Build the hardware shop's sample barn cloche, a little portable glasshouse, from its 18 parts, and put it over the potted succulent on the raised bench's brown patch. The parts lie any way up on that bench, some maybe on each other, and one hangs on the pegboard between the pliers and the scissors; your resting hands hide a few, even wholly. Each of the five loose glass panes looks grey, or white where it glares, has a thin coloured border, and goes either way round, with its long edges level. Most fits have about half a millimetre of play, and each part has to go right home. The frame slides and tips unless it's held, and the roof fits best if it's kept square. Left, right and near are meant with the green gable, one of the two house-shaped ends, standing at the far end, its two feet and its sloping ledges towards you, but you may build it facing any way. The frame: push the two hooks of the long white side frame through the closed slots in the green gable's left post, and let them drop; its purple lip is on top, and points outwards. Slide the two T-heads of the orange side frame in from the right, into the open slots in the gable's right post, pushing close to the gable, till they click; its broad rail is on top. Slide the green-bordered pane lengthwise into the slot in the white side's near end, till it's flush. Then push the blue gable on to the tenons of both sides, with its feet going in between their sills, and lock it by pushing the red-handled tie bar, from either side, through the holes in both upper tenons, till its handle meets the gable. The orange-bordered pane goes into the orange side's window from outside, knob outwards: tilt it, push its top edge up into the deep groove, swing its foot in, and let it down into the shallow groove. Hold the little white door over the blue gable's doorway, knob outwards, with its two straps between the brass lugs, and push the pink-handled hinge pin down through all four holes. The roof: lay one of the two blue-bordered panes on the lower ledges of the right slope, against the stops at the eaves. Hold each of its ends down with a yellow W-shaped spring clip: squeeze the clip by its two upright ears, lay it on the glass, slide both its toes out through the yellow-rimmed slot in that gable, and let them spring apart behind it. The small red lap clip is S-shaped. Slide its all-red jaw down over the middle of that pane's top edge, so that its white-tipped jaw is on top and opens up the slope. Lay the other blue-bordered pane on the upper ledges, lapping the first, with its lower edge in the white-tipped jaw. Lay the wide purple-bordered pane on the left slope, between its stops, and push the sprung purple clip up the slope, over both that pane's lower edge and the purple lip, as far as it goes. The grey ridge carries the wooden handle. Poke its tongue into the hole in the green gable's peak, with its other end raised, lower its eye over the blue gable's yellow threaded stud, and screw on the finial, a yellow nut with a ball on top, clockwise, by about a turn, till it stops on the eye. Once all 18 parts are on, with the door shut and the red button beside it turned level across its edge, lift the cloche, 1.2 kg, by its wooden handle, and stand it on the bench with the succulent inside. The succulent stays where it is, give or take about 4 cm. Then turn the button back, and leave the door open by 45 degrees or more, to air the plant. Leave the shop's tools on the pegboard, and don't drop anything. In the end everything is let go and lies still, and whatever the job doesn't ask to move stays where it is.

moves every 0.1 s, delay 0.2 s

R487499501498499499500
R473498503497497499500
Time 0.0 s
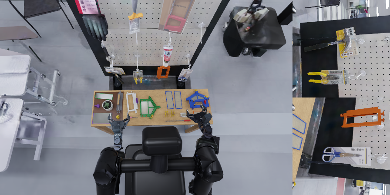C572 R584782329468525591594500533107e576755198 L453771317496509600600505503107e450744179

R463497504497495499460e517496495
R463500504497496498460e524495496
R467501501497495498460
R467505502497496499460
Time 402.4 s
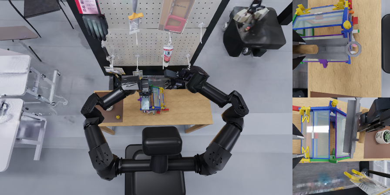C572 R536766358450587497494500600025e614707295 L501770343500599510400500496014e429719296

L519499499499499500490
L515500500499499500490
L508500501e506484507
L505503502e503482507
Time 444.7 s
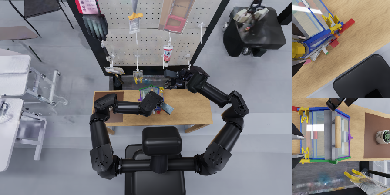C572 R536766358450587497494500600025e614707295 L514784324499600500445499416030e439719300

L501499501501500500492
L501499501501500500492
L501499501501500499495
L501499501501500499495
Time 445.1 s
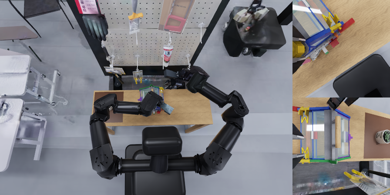C572 R536766358450587497494500600025e614707295 L514785324499600499446499416026e439719300

L501499501500500500506
hold
hold
hold
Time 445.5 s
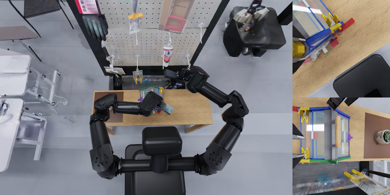C572 R536766358450587497494500600025e614707295 L514785324499600499446498416026e439719300

hold
L501500501501505499500
L501501500501510499500
L499501500500513500500
L499501500500515500500
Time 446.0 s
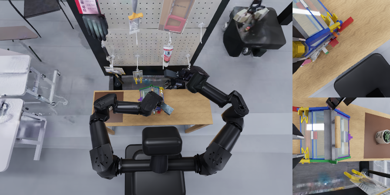C572 R536766358450587497494500600025e614707295 L514785324499600500439499420026e438718300

L499501501500516500500
L499501500500516500500
L499501500500517500500
L499501501500518500500
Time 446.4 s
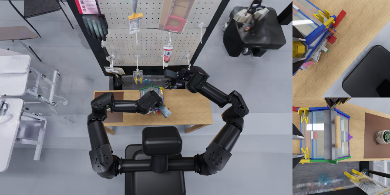C572 R536766358450587497494500600025e614707295 L514785324499600500422499437026e435716300

L499501501500517500500
L499501501500517500500
L498501500500518500500
L498501500500518500500
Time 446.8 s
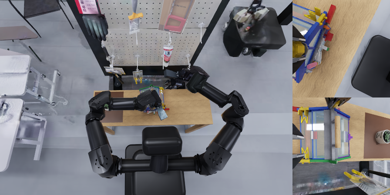C572 R536766358450587497494500600025e614707295 L514785324499600500408499460026e434713301

L498501501500517500500
L498501501500517500500
L499501500500518500500
L499501500500518500500
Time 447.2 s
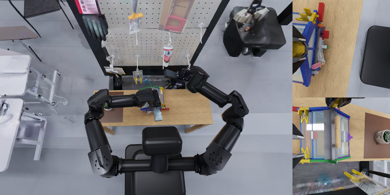C572 R536766358450587497494500600025e614707295 L514785324500600500401500487026e434710302

L498501501500518500500
L498501501500518501500
L498501501500518501500
L498502501500518500500
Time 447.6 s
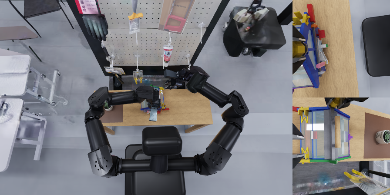C572 R536766358450587497494500600025e614707295 L514785324500600500402500518026e436706303

L498502501500517500500
L498501501500517501500
L498501501500518501500
L498501501500518501500e510502501
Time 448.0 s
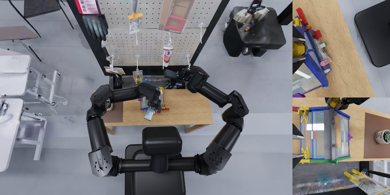C572 R536766358450587497494500600025e614707295 L514785324501600500409501541026e440704305

L498501501500518501500e510503501
L499501500500517500500
L499501501500517500500
L499501501500518500500
